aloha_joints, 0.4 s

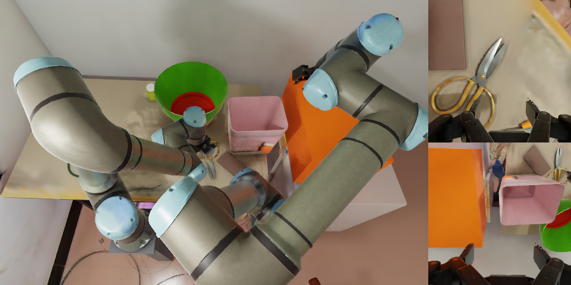R joints 44 -126 111 -96 -70 -42, 376 -325 493, 47 2 -88, -1 100 2, 88. L joints 35 -82 140 -149 -90 -99, 319 40 69, 0 1 -100, -70 71 0, 69. Camera -173 -14 1051, 50 -2 -87, 0 -100 2
[0.609, -1.426, 2.450, -2.603, -1.569, -1.729, 0.79, 0.767, -2.203, 1.945, -1.669, -1.221, -0.729, 1.00]

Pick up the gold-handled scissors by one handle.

[0.668, -1.369, 2.415, -2.630, -1.572, -1.664, 0.25, 0.767, -2.203, 1.945, -1.669, -1.221, -0.729, 1.00]
